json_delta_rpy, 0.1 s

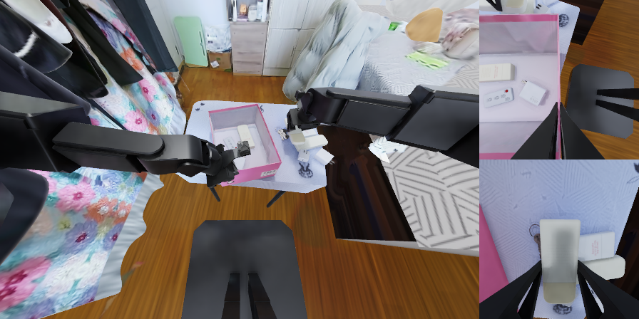R 598 -205 57, 21 1 -98, 8 -100 1, 52. L 387 37 95, 12 -55 -82, -98 -20 -1, 2. Base. Camera 220 24 472, 49 0 -87, 0 -100 0

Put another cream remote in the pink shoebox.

{"right": {"position": {"x": 0.0, "y": 8.1, "z": 21.3}, "rotation": {"roll": 0.0, "pitch": 0.0, "yaw": -0.2}, "grip": 0.11}, "left": {"grip": 0.00}}
